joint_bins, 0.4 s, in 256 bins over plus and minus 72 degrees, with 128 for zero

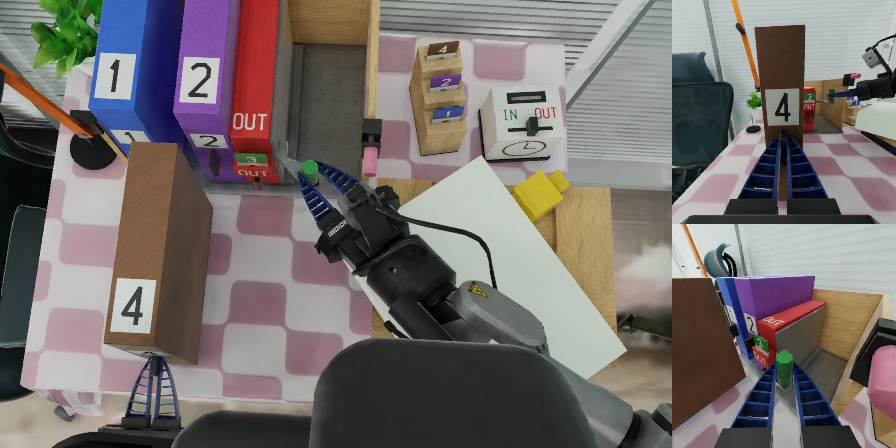R joints -16 -28 50 -112 22 24 -45, 398 80 178, 72 66 -21, 68 -73 0, 20. L joints 47 34 -36 -93 -146 75 -67, 141 266 147, 99 0 13, 0 -100 -1, 8. Camera 96 33 1106, 25 1 -97, 5 -100 0

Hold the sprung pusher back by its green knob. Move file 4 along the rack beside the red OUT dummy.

125 138 131 133 131 132 126 19 128 128 128 127 128 128 128 0
